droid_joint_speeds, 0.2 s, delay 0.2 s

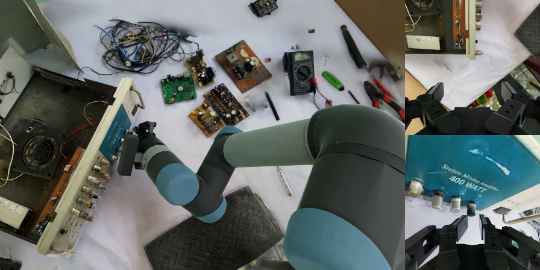R joints -141 -42 102 -198 -110 -31, 556 123 46, 76 17 -63, 60 -56 58, 21. L joints -204 -116 116 -89 -89 18, 330 390 315, -1 3 -100, -67 -74 -1, 85. Camera 186 91 853, 35 -15 -93, -40 -92 0

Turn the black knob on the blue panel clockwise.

[0.00, 0.01, -0.03, 0.02, 0.00, 0.00, 0.76, 0.00, 0.00, 0.00, 0.00, 0.00, 0.00, 0.00]
